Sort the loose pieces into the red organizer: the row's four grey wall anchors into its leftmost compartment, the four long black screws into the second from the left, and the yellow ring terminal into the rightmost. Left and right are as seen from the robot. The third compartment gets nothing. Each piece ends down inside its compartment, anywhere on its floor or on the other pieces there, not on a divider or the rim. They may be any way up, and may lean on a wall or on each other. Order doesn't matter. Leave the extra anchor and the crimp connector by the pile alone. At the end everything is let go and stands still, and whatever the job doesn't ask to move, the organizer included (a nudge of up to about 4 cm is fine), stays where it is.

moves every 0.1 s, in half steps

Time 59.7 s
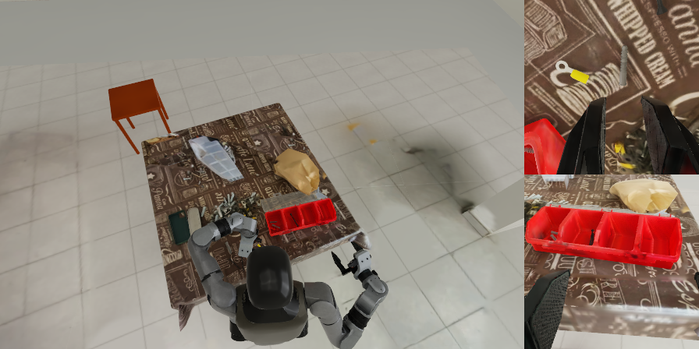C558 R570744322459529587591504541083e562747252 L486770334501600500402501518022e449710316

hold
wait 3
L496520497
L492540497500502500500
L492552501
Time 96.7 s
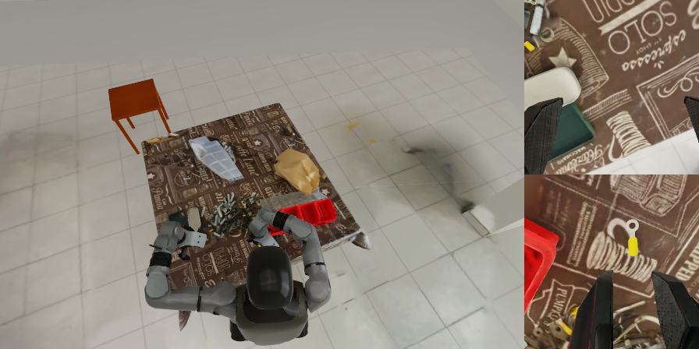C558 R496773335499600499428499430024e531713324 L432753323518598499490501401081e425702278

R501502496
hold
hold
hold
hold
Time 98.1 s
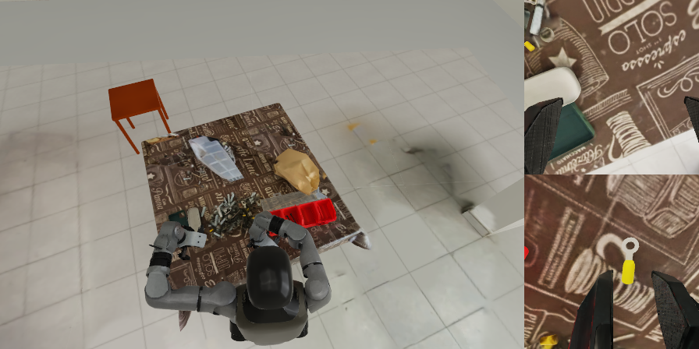C558 R495783333499600497438497422024e527720323 L432753323518598499490501401081e425702278

R501510506
R501504504504500499476
R502502502502500498476
R498502498500500500488
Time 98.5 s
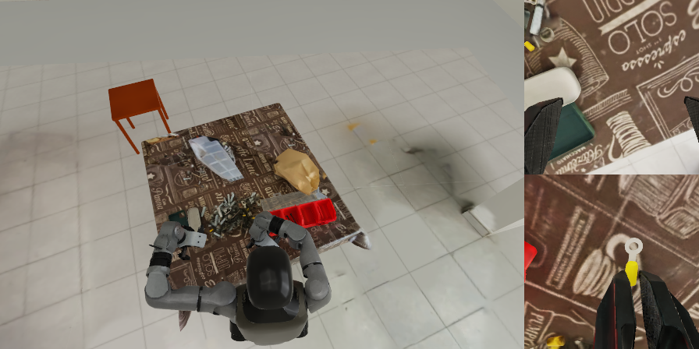C558 R496783335500600499437499422007e527720323 L432753323518598499490501401081e425702278

R499502496498498500494
R497502495500498500494
R499502496500498500494
R498488498
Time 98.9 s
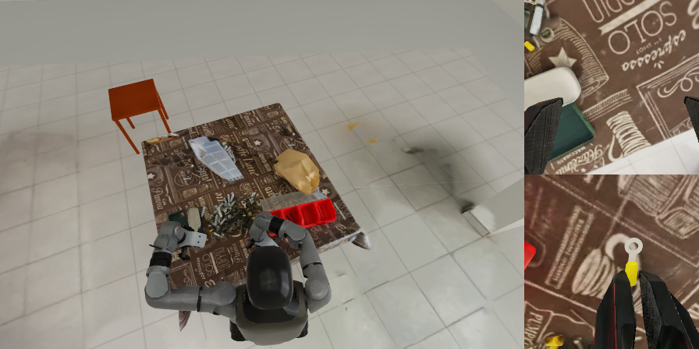C558 R495783334500600499438499422007e527720323 L432753323518598499490501401081e425702278

R499474496
R500450500
R503430507
R500448502e505456507
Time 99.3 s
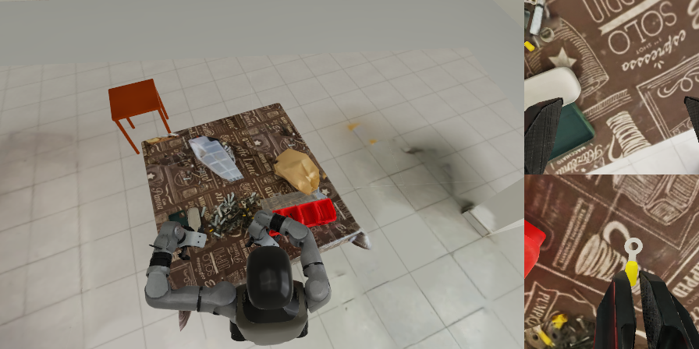C558 R495777334500600499437499422007e528717323 L432753323518598499490501401081e425702278

R500474500e504472503
R504494501
R503496505
R501494506
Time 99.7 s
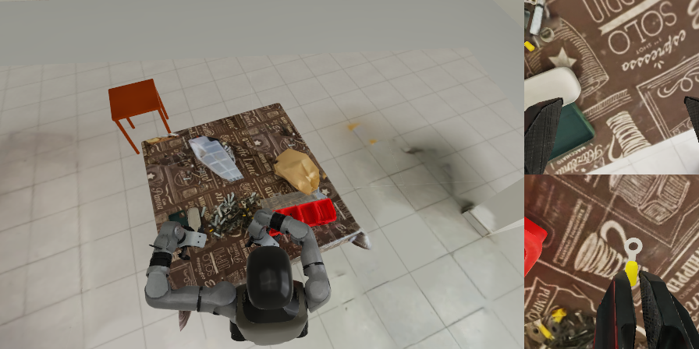C558 R495775333500600498438498422007e528714324 L432753323518598499490501401081e425702278

R501494508
R501494508
R501496504
R501498504
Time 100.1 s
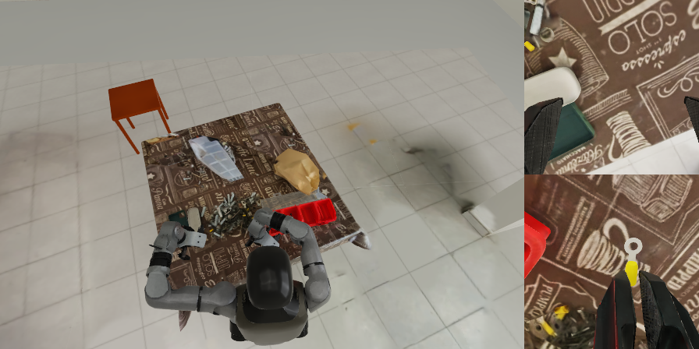C558 R495774334500600498438499422007e528713324 L432753323518598499490501401081e425702278

hold
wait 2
R521482511
R541464522504500501494
R576442535506498501494
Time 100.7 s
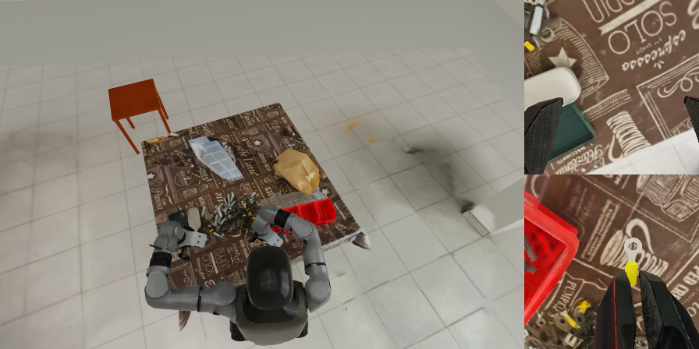C558 R501770338500600501436500423007e534710324 L432753323518598499490501401081e425702278

R594432537506496501494
R613434546510494501494
R620442553512492500494
R627456558514492500494
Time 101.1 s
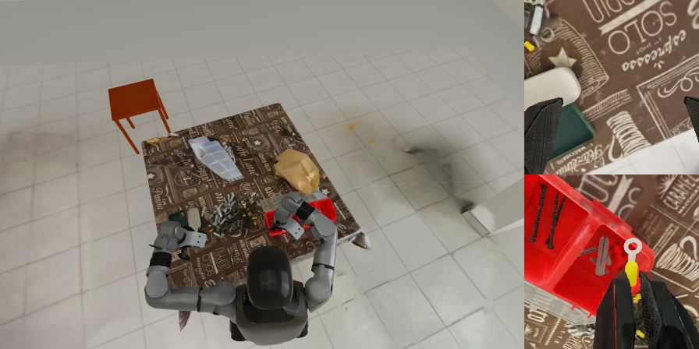C558 R520759346496600505436501423007e549704323 L432753323518598499490501401081e425702278

R636466566519494495494
R642480570521494495494
R641488572521494495494
R639510572519490495494
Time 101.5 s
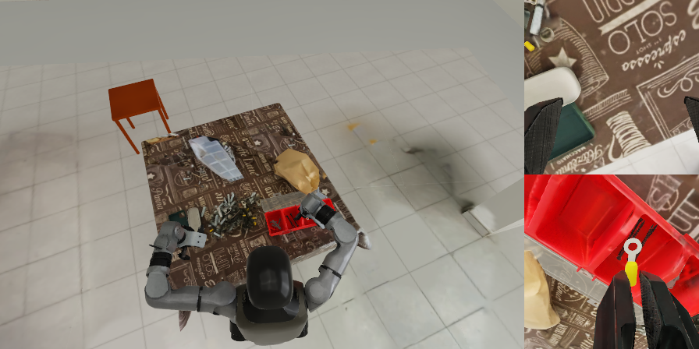C558 R543754358496599517437510423007e561698317 L432753323518598499490501401081e425702278

R638534566513490494494
R629564557509494495494
R618578553509498495494
R583578542509498495494
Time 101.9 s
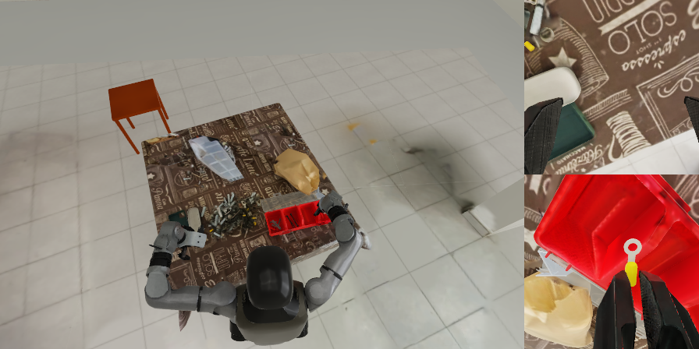C558 R563765367496598522439515422007e563699316 L432753323518598499490501401081e425702278

R558570534511498495494
R537562525509498495494
R525562520507500497494
R516548516
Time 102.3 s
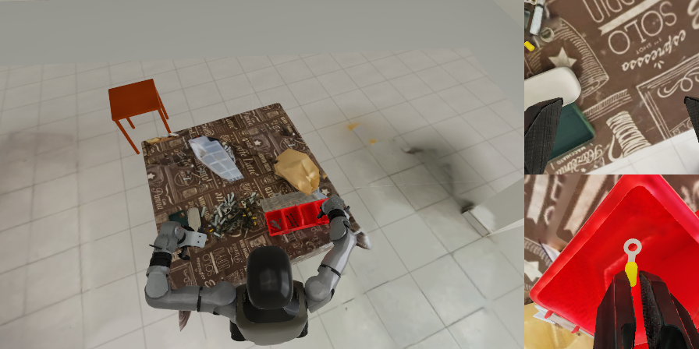C558 R567776370496597524440517421007e562709319 L432753323518598499490501401081e425702278

R512536512e476532513
R511516508503502496514e482514510
R514508502501500496511
R518498503501502496508
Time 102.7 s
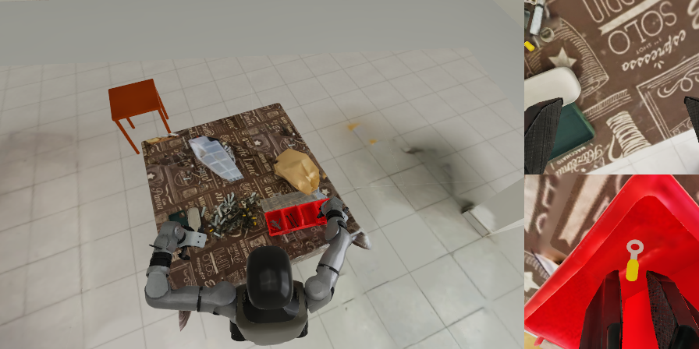C558 R567781371496597525440517422017e559712320 L432753323518598499490501401081e425702278

R514498502
R512502500
R512504498
R510502497
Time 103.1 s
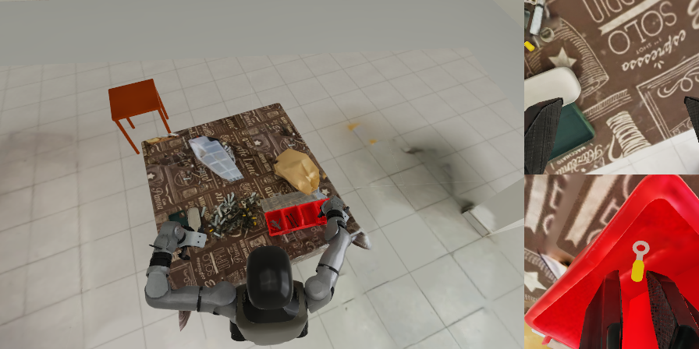C558 R568780372496597525440518422017e559713320 L432753323518598499490501401081e425702278

R507502497
R504502499
hold
hold
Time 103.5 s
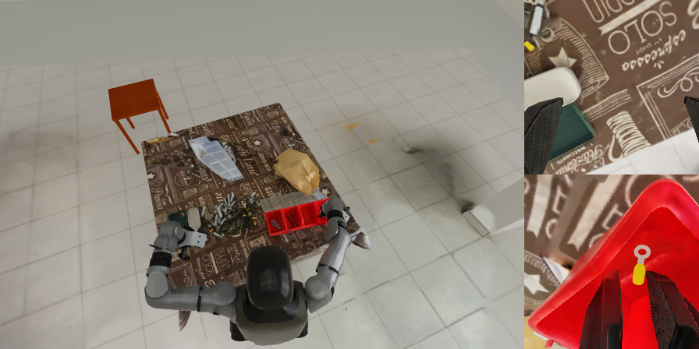C558 R569780372497597525440518422017e559713320 L432753323518598499490501401081e425702278

hold
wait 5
R503472496
R505442493
R507404477
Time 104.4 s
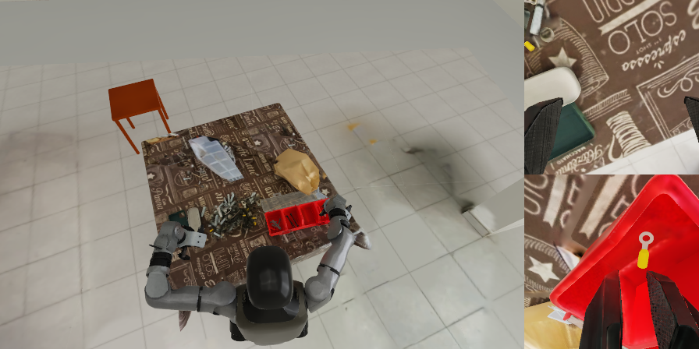C558 R570773372496596527439519423017e561707318 L432753323518598499490501401081e425702278

R514388460
R512400429
R509424406492496497500
R503464409492496497540
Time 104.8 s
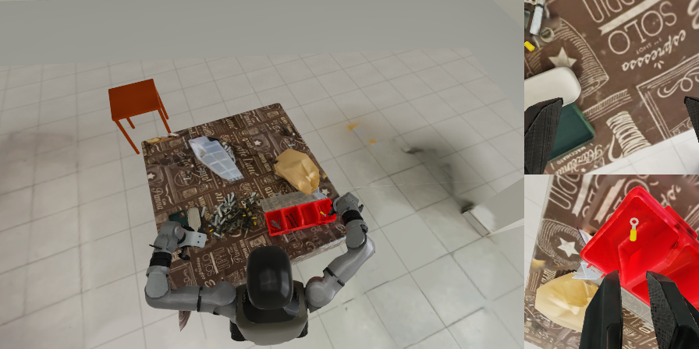C558 R573754362496596528437520425024e569691308 L432753323518598499490501401081e425702278

R496492427493494495540
R496508459495494495540
R494504483496494497533
R494502497498496498521
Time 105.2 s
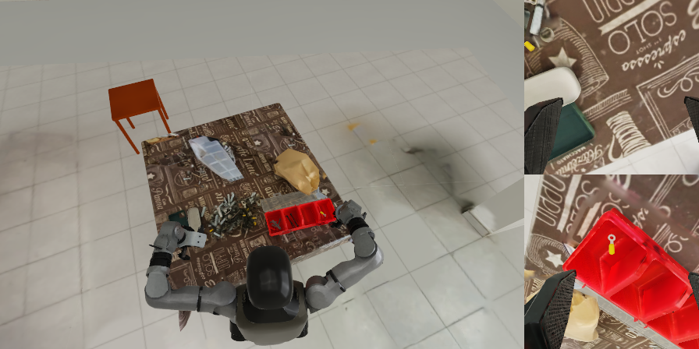C558 R574754354497597525438518424078e573689302 L432753323518598499490501401081e425702278

R492498503500496500508
R491496505
R491496505
R493496505
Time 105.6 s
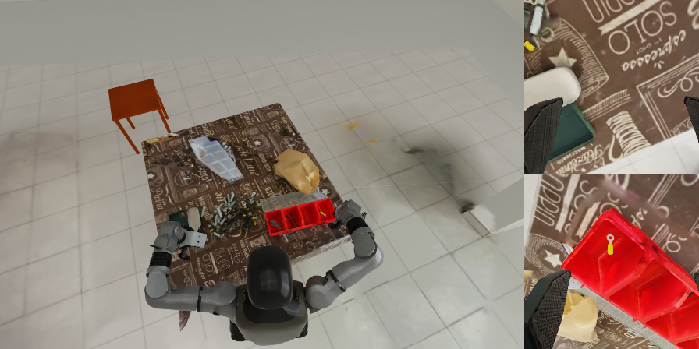C558 R573754354497597525438518423082e573689302 L432753323518598499490501401081e425702278

R495498503
R496498501
hold
hold
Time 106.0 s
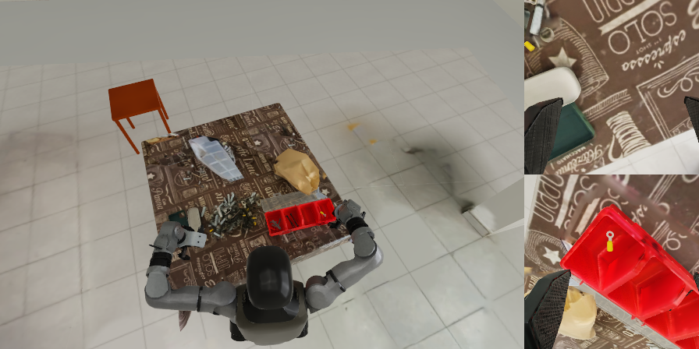C558 R573753354497597525439518423082e572689302 L432753323518598499490501401081e425702278

hold
hold
hold
hold
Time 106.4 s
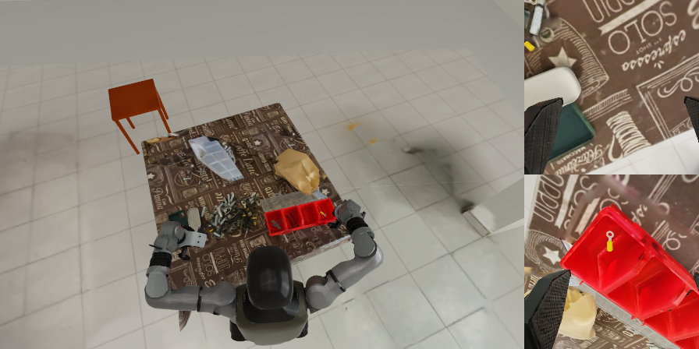C558 R573753354497597525439518423082e572689302 L432753323518598499490501401081e425702278

hold
hold
hold
hold
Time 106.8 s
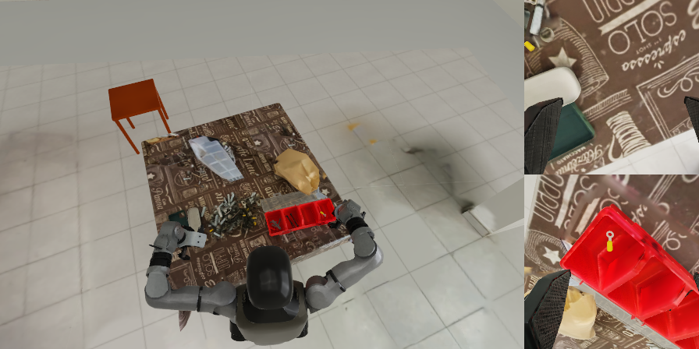C558 R573753354497597525439518423082e572689302 L432753323518598499490501401081e425702278

hold
hold
hold
hold
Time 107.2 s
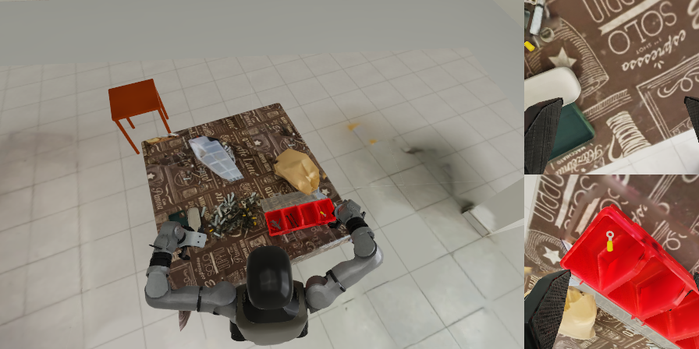C558 R573753354497597525439518423082e572689302 L432753323518598499490501401081e425702278

done
